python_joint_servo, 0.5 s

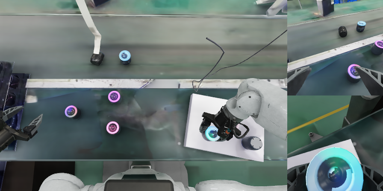R joints -106 35 82 -122 28 -45 63, 191 -282 118, -44 24 -87, 49 87 -1, 57. L joints 140 -60 -168 -129 -29 46 -68, 256 417 204, 76 -27 -59, -35 -94 -3, 79. Camera 150 -7 847, 27 0 -96, 1 -100 0
right.servo_j([-1.854, 0.615, 1.434, -2.125, 0.496, -0.783, 1.094])
right.gripper.move(0.057)
left.servo_j([2.446, -1.056, -2.930, -2.244, -0.504, 0.802, -1.186])
left.gripper.move(0.079)

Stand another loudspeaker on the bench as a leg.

right.servo_j([-1.918, 0.690, 1.474, -2.146, 0.574, -0.711, 0.986])
right.gripper.move(0.017)
